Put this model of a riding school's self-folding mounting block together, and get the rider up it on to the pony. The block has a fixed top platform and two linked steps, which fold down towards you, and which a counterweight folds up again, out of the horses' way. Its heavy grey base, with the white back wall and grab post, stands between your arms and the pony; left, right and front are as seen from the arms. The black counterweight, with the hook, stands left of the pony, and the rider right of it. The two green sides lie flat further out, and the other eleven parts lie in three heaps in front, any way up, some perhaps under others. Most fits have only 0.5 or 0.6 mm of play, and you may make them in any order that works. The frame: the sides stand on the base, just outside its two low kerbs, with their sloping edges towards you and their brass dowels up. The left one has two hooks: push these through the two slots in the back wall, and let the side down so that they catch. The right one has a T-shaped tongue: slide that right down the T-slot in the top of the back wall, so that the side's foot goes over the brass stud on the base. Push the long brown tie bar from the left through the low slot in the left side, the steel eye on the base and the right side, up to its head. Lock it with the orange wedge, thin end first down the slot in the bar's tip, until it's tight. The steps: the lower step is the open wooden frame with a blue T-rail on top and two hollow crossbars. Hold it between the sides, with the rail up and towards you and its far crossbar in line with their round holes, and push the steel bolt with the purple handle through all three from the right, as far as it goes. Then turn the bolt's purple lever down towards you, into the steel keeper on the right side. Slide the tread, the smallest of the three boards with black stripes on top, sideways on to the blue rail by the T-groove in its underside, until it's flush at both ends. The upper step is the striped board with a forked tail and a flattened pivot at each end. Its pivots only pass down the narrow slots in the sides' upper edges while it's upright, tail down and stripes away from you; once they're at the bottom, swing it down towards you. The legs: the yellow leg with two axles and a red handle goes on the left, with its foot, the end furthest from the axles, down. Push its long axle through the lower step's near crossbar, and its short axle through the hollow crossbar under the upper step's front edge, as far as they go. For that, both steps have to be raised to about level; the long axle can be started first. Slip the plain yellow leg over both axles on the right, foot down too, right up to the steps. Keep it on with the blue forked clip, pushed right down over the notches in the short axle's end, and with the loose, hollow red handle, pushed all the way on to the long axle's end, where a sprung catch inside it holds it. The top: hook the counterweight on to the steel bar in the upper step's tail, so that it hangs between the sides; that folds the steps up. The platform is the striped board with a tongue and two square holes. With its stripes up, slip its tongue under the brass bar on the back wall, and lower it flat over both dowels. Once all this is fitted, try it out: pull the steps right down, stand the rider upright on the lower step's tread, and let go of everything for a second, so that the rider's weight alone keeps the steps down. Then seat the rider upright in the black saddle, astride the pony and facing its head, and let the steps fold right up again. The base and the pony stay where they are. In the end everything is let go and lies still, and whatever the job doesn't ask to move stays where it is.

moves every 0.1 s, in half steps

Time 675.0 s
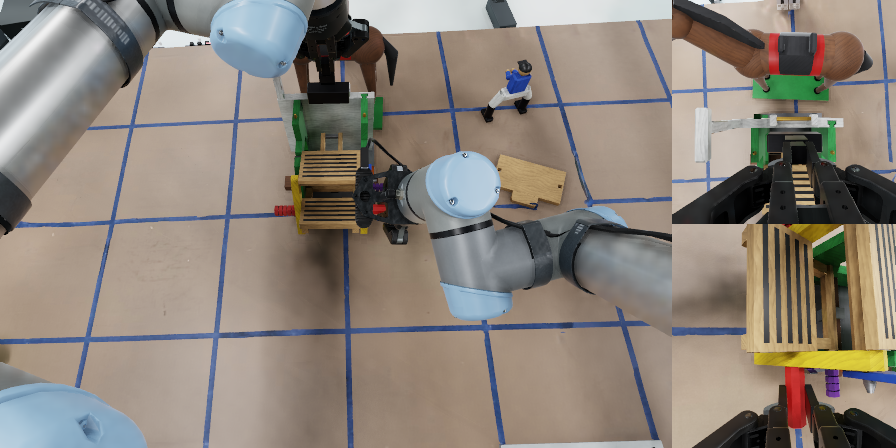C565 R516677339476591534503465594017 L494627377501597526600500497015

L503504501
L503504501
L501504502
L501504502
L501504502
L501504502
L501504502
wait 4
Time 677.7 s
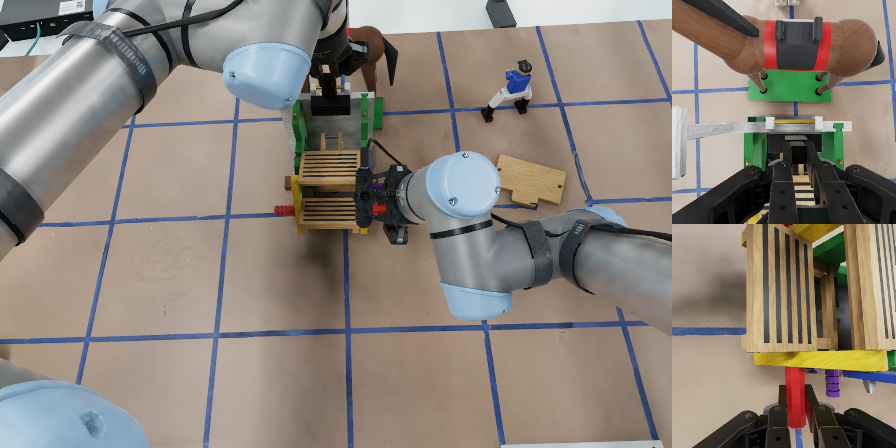C565 R516677339476591534503465594017 L494636378501596528600499497015

L499522498
L499522498
L500520500
L500518500
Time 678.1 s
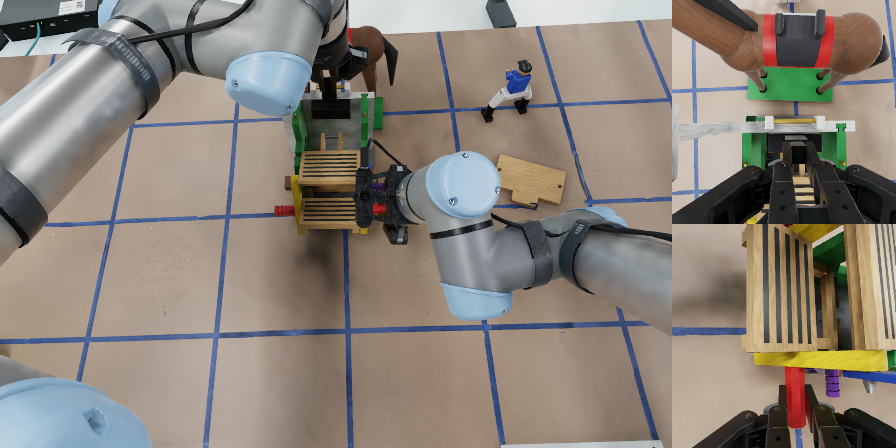C565 R516677339476591534503465594017 L494639378501596528600499497015

L500516500
L500516500
L499514498
L499514498
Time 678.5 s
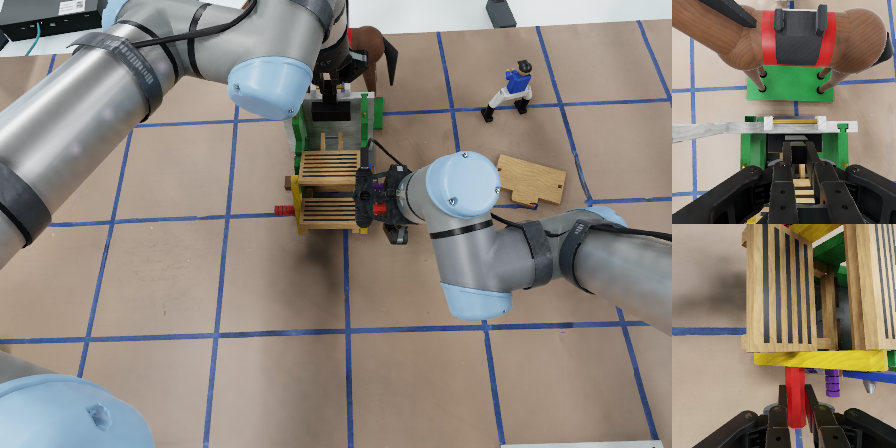C565 R516677339476591534503465594017 L494640378501596528600499497015

L499512498
L499512498
L500510500
L500510500
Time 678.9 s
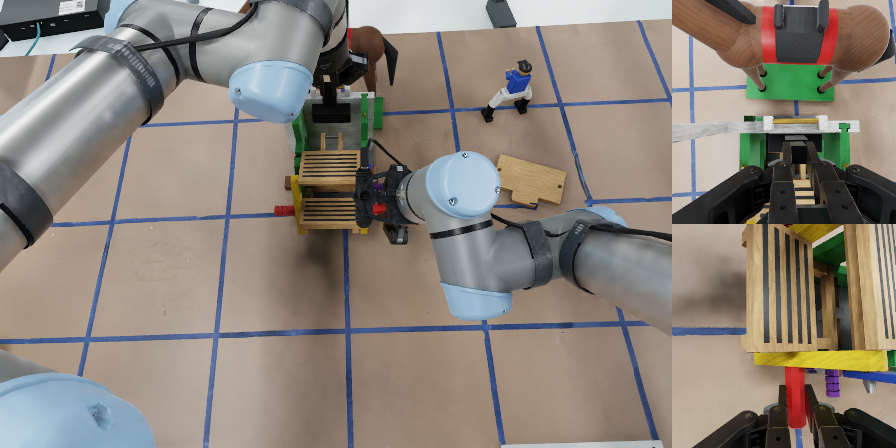C565 R516677339476591534503465594017 L494641378501596528600499497015

L500510500
L500510500
L499512498
L499512498
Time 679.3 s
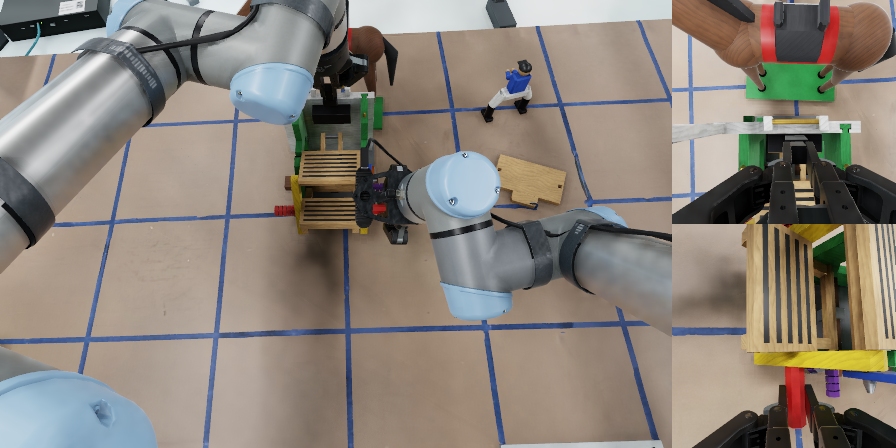C565 R516677339476591534503465594017 L494642378501596528600499497015

L499512498
L499510498
L500508500
L500506500
